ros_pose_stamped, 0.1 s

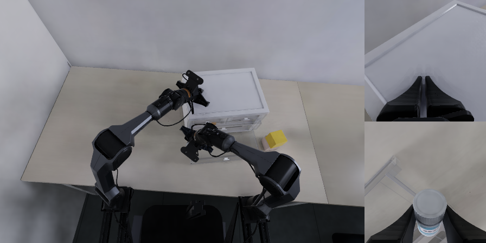R 245 -16 118, 23 20 -95, 49 82 29, 36. L 435 -35 243, 63 -49 -60, -61 -79 0, 3. Camera -91 24 969, 45 1 -89, 6 -100 2
right_pose: {position: {x: 0.2447, y: -0.0162, z: 0.1180}, orientation: {x: 0.269, y: 0.951, z: 0.129, w: 0.085}}
right_gripper: {position: 0.0358}
left_pose: {position: {x: 0.4347, y: -0.0346, z: 0.2427}, orientation: {x: 0.845, y: -0.291, z: 0.424, w: 0.144}}
left_gripper: {position: 0.0032}

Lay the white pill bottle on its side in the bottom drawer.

right_pose: {position: {x: 0.2501, y: -0.0711, z: 0.1151}, orientation: {x: 0.215, y: 0.969, z: 0.043, w: 0.117}}
right_gripper: {position: 0.0000}
left_pose: {position: {x: 0.4287, y: -0.0285, z: 0.2141}, orientation: {x: 0.863, y: -0.295, z: 0.389, w: 0.134}}
left_gripper: {position: 0.0030}
